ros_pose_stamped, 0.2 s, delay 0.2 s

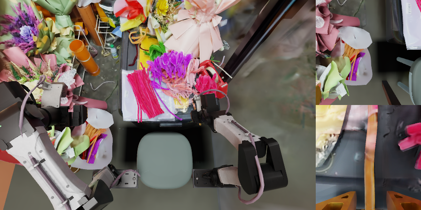R 306 -171 22, 36 8 -93, 21 -98 -1, 26. L 225 346 311, 43 -1 -90, -1 -100 0, 94. Camera 43 42 869, 35 -1 -94, 0 -100 1
right_pose: {position: {x: 0.3060, y: -0.1708, z: 0.0221}, orientation: {x: -0.977, y: -0.104, z: -0.187, w: 0.023}}
right_gripper: {position: 0.0260}
left_pose: {position: {x: 0.2251, y: 0.3455, z: 0.3113}, orientation: {x: 0.975, y: -0.003, z: 0.222, w: 0.003}}
left_gripper: {position: 0.0940}

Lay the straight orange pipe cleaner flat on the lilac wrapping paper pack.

right_pose: {position: {x: 0.3048, y: -0.1705, z: 0.0180}, orientation: {x: -0.977, y: -0.105, z: -0.184, w: 0.017}}
right_gripper: {position: 0.0201}
left_pose: {position: {x: 0.2250, y: 0.3453, z: 0.3114}, orientation: {x: 0.975, y: -0.004, z: 0.222, w: 0.003}}
